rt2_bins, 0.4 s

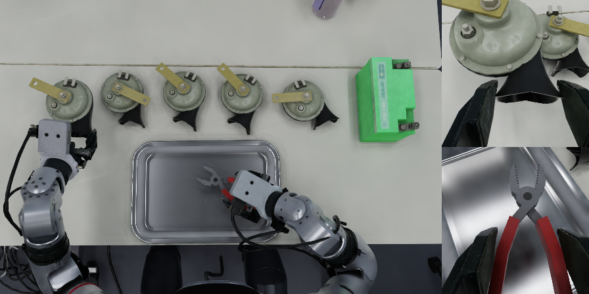R 221 -33 72, 34 67 -66, 89 -46 0, 53. L 333 259 102, 77 -12 -63, -14 -99 1, 54. Camera 150 0 915, 18 -1 -98, -2 -100 1

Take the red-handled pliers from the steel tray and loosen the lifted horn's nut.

0 134 119 147 127 129 122 107 120 91 128 127 127 105 215
